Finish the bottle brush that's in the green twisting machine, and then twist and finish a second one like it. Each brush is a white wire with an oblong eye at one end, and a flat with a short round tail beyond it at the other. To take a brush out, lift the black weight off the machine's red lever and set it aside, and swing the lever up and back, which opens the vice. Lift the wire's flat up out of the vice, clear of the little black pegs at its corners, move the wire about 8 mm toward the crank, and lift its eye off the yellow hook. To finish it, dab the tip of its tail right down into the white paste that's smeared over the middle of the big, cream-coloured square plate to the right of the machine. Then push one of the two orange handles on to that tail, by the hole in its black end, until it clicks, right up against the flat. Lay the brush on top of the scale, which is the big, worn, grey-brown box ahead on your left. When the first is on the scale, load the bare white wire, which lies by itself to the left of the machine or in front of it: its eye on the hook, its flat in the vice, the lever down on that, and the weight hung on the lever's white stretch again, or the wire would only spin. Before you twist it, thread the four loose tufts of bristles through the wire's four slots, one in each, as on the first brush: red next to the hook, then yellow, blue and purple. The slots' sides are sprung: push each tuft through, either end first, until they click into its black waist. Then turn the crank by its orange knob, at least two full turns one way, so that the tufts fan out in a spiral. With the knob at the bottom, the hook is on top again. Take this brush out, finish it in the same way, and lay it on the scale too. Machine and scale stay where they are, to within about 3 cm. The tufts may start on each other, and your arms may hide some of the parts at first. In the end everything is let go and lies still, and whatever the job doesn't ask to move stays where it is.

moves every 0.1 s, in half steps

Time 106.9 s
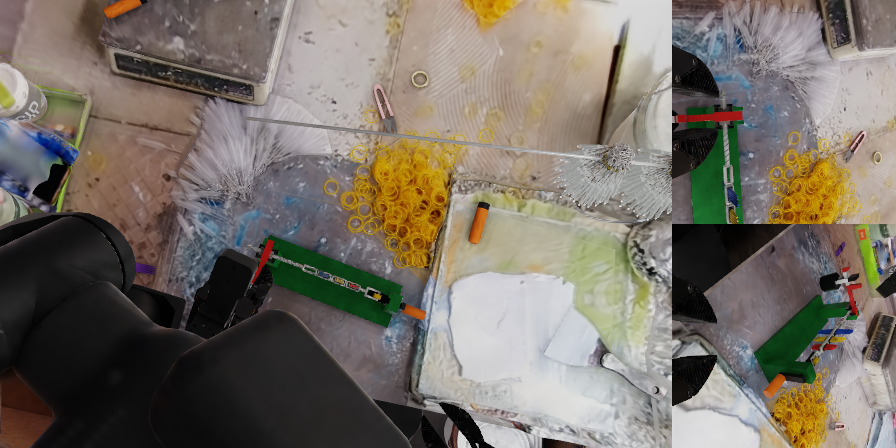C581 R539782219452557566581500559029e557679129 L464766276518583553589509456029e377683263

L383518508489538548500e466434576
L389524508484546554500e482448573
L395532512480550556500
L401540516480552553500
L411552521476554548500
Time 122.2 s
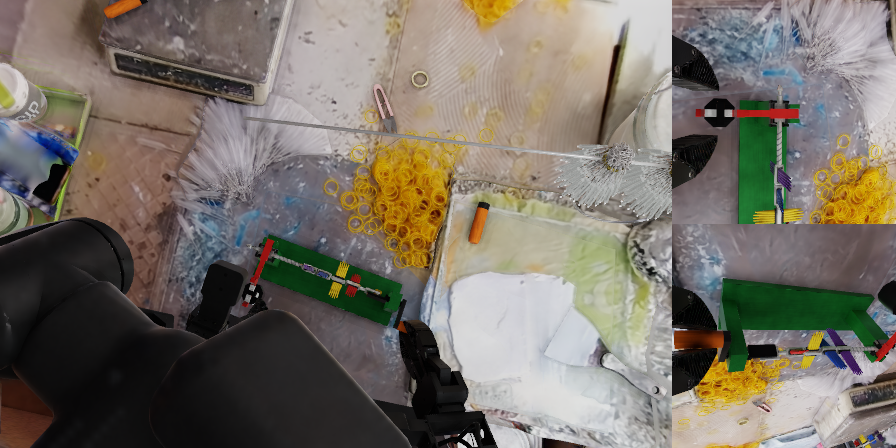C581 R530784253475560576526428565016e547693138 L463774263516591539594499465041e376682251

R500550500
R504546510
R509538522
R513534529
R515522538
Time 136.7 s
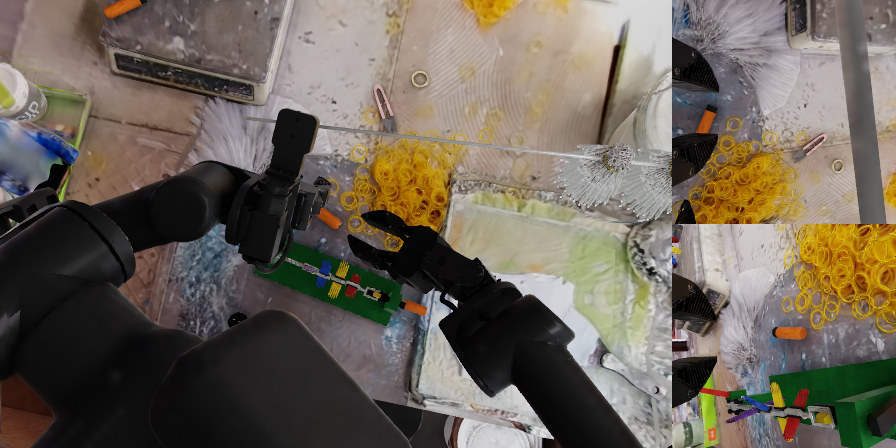C581 R509765291437566541444499417031e581684195 L488752308514590540596498472039e398702267

R492498497
R494500497
R496500496
R496500496
hold
hold
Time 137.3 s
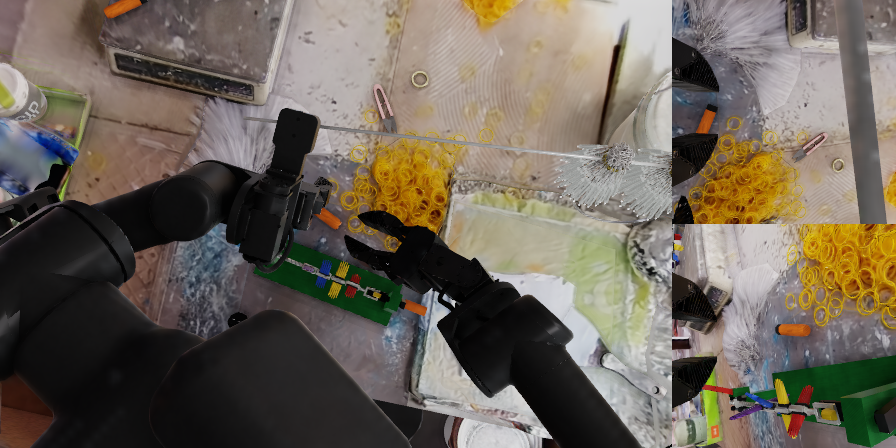C581 R508764291437566541445499417031e582684193 L488753308514591540596498472039e401703266

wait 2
R525466447505506517500 L545522532499482496500
R524466449505504517500 L545518532497482503500
R545460422506508522500 L571526546496474501500e719568348
R517456453509504519500 L545520535496476501500e662536399
R523498471 L528510513494488497500e572510470
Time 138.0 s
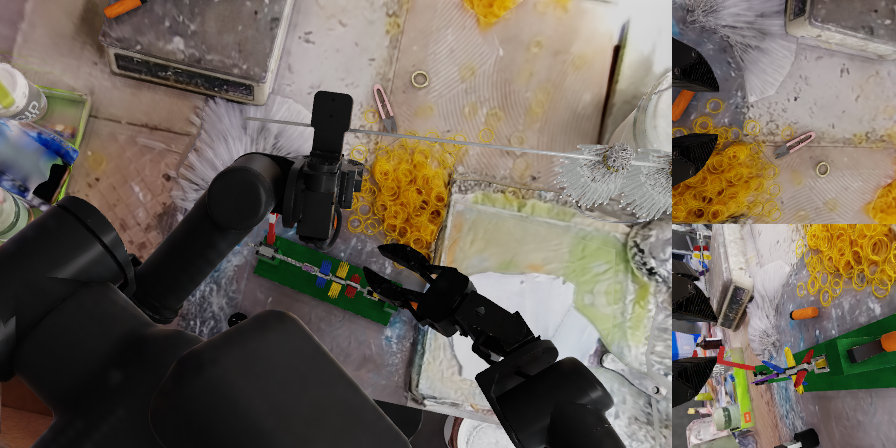C581 R514756278430554547441494419031e586679177 L500758316508591541599497486039e428713248

R496494501 L503502506
R496496501
hold
hold
hold
R479488476485516511500 L506522486497476500500
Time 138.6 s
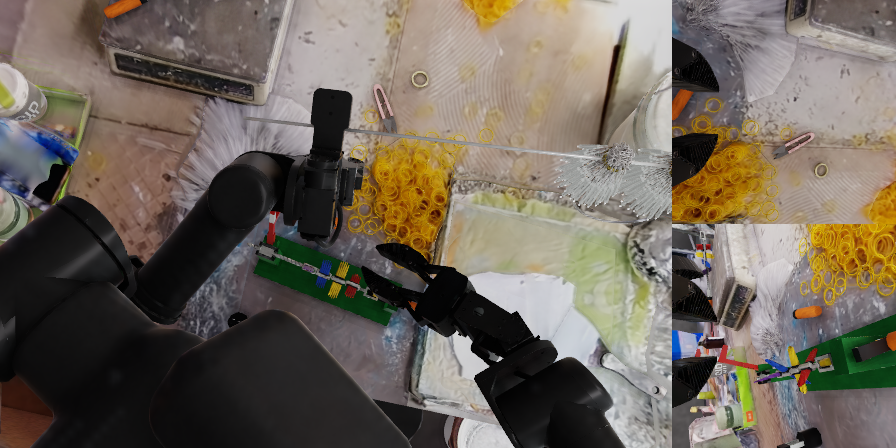C581 R513755278430553548440492421031e585679177 L500758316507591541600496491039e429713248

R479488476485516511500 L505522485497476500500
R487494482494504505500 L507514481497494500500
L499502496
L499502496
hold
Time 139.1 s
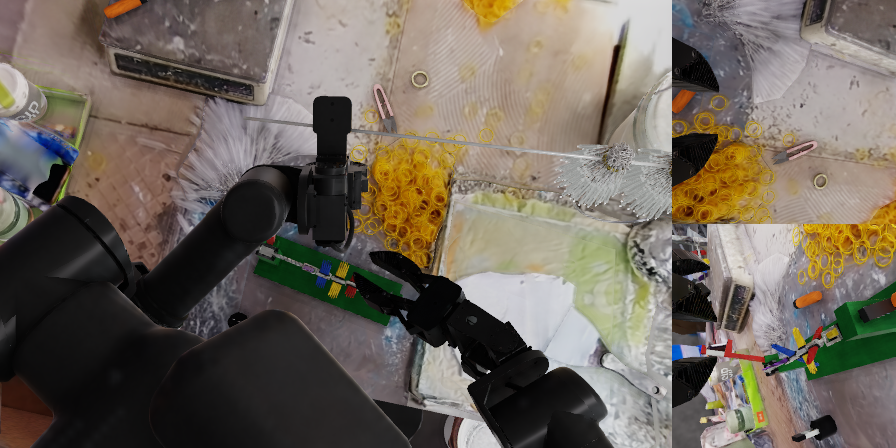C581 R511754275430553548437486424031e585679174 L501760314504591540600496498039e429713246

hold
hold
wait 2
R462486470471538518500 L499548466497458500500
R462486470471538518500 L499548466497458500500
R467490473491506508500 L503534465496484501500
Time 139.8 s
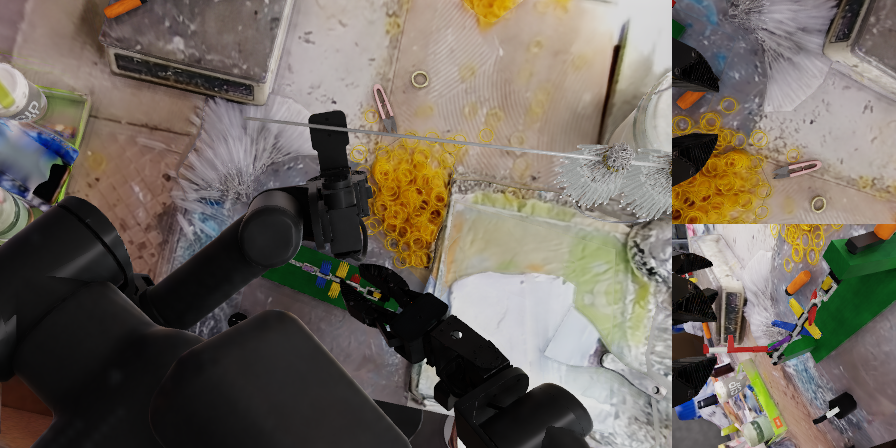C581 R506752271434554553427471438031e585679170 L501766310498592539599496516039e429713244

L501508489
hold
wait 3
R497506503496506504500
R491512502490514509500
R481524503478530517500
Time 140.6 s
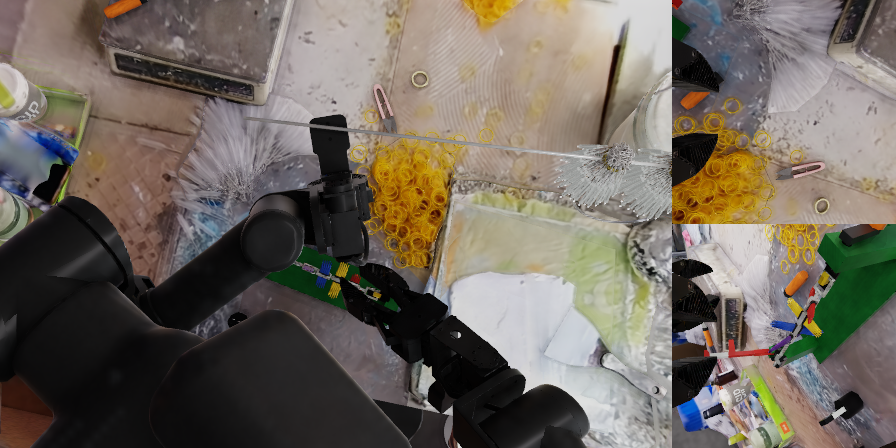C581 R505754272437554556423465447031e583681169 L501766310498592539599496516039e429712244

R474534504469542525500
R466544504461552535500
R462550505457562539500
R449538492457560539500 L499510501494502503500
R437522478461556538500 L499520501489506502500
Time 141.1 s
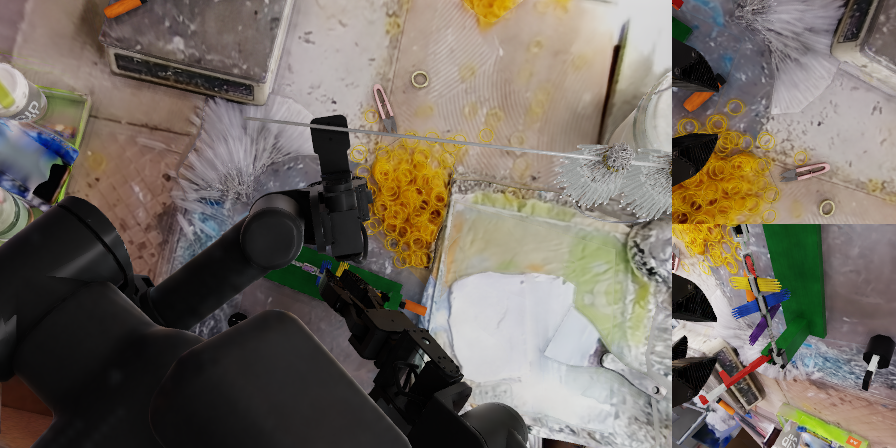C581 R497763272451558565427432506031e572692165 L501768309497593536599497514039e429713245

R423498462465556539500 L497534503480506502500
R408482449468556542500 L497546503474502502500
R407490454472560547500 L491556502470488500500
R411502467472564550500e376542437 L490558498469478498500
R435536494473564551500 L489554494473464497500
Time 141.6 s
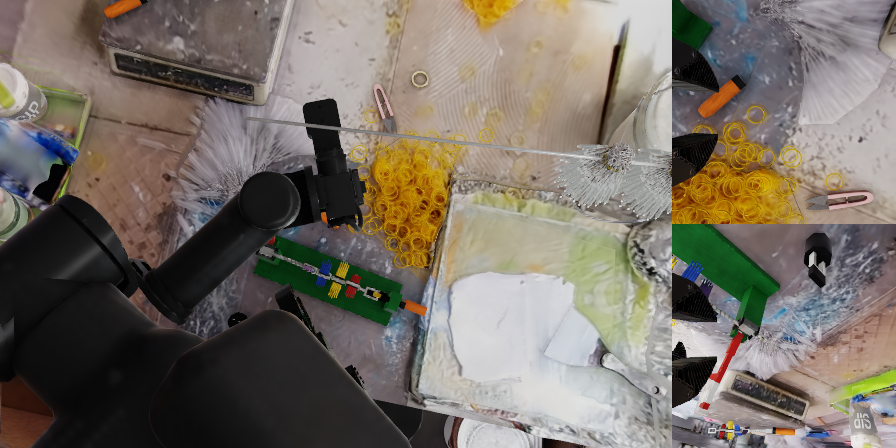C581 R479763265467560573475420555031e551701153 L499782308498599514597499524039e432714250

R465562524475566553500 L490548492479452497500
R499574541481556541500 L492542488489450499500
R510568547487546533500 L496538487494452500500
R517550536491530519500 L500534482499454501500e498500504
R509530527495516510500 L500534482503454503500e503500506
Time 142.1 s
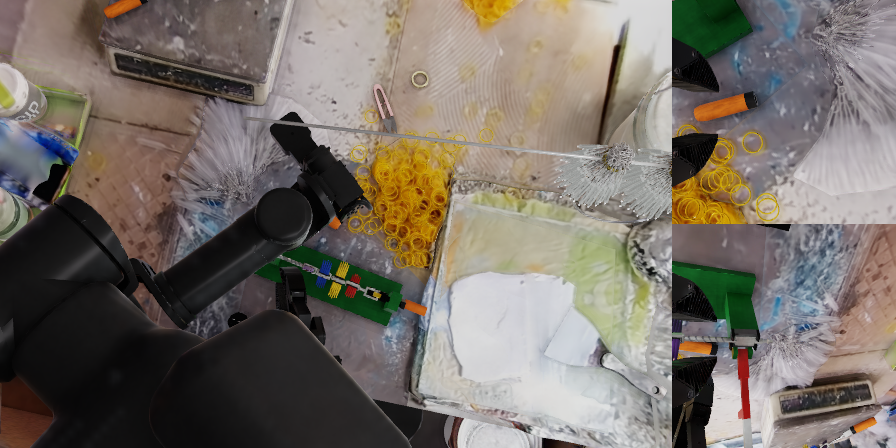C581 R479778274478561576524428565031e531708155 L496792305494600505576501564039e433714251

R502514514498506504500 L505528485504462502500
R500504506 L505522488504468502500
L506514492501476501500e509502513
L506508495501484501500e503502519
L504502502503494500500
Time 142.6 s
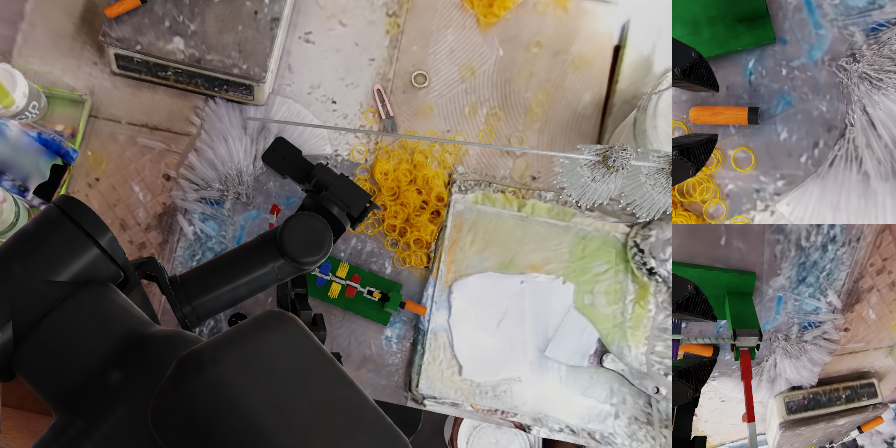C581 R479779275479562576525428565031e529708156 L496797302491599505560501580039e435714252

L506500500
L504500502
L504498502
L504498502
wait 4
L501506501503500503500
L500510503505500506500
